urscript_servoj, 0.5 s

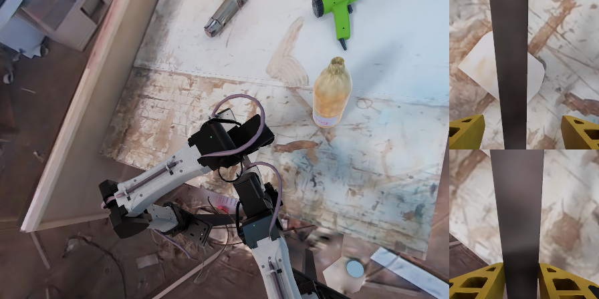R joints 47 78 49 -35 1 1, 214 -1 89, 30 32 -90, 72 -69 0, 23. L joints -35 100 92 -77 -24 -80, 316 95 174, 30 29 -91, 72 -69 2, 58. Camera 206 -146 833, 11 38 -92, 40 -86 -31
servoj([0.8145, 1.3610, 0.8508, -0.6113, 0.0093, 0.0105]) # right
rq_move(193) # right
servoj([-0.6027, 1.7406, 1.5997, -1.3424, -0.4155, -1.3927]) # left
rq_move(97) # left

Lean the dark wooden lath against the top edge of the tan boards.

rq_move(255) # right
servoj([-0.5629, 1.7183, 1.4911, -1.2532, -0.4079, -1.3427]) # left
